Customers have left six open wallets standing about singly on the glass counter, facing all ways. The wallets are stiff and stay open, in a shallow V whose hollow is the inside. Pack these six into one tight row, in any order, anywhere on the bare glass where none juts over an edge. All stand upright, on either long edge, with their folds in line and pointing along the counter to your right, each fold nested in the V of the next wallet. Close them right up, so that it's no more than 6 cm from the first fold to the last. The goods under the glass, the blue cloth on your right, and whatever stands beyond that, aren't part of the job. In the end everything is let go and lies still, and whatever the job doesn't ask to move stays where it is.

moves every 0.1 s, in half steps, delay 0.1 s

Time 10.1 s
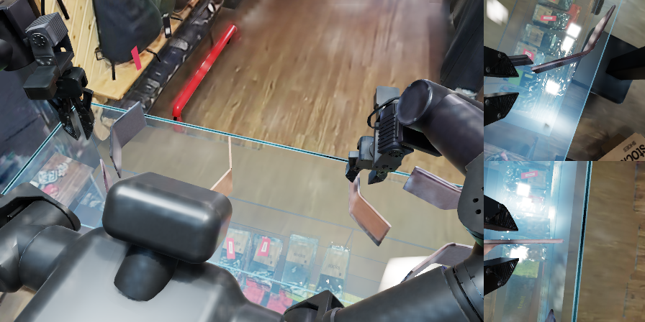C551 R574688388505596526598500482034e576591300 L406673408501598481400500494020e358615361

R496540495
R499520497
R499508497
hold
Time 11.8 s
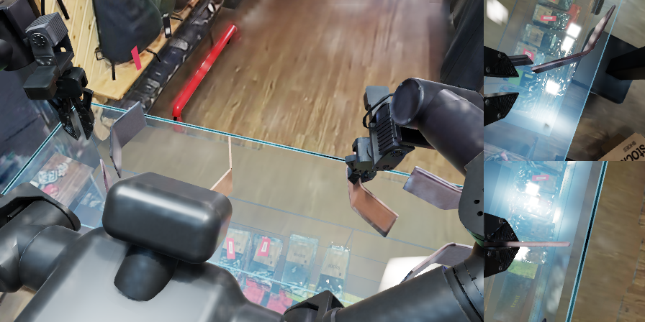C551 R569686387500597526600499502005e577591300 L406673408501598481400500494020e358615361

R419494499499428502495
R418498496499426502495
R418498496499424502495
R418500496501424503495
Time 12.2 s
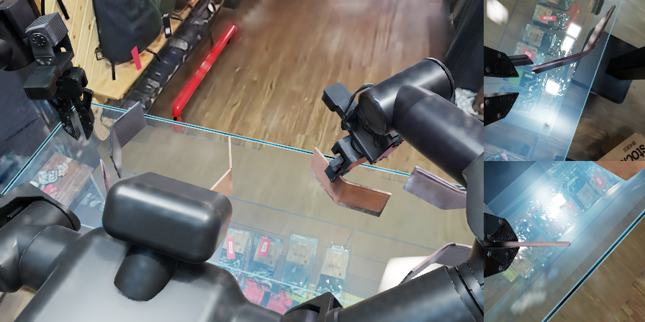C551 R556685387488597522588500548005e578594302 L406673408501598481400500494020e358615361

R417500495501424503495
R419502492500424500495
R422502494498424499495
R422502494497424501495e496518535
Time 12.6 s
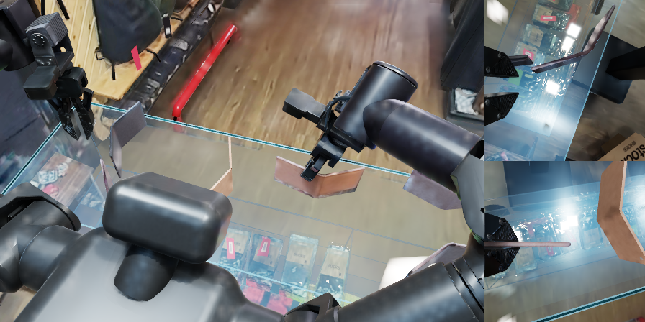C551 R538684387477597511542500591005e577595305 L406673408501598481400500494020e358615361

R426504496500424500495e495524540
R423504497501424503495
R423502497499424502495
R426502499500424500495
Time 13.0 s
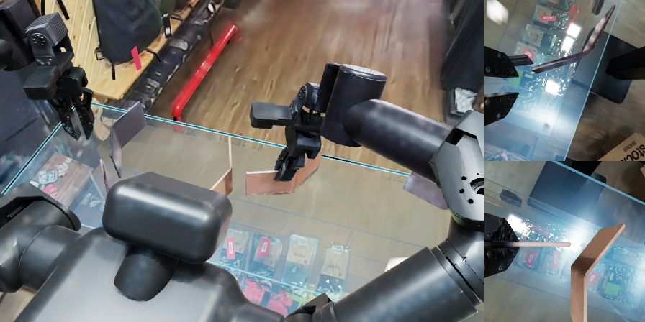C551 R522684386474597496485500599005e575599314 L406673408501598481400500494020e358615361

R423504499500424500495
R423506499499424502495
R423510499499424502495
R446532502500446500495
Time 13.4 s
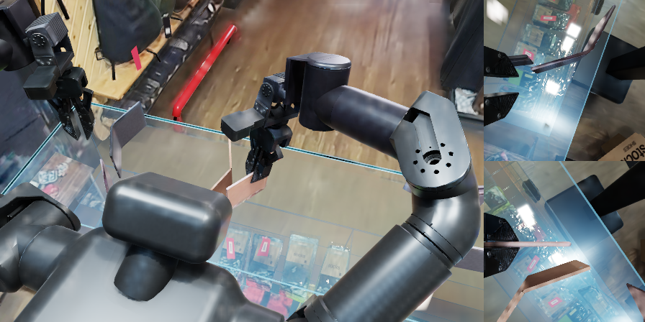C551 R507685385481597483434500575005e568604327 L406673408501598481400500494020e358615361

R464552503500470500495e480550544
R486548500499488502495e496542524
R491536496
R497520501
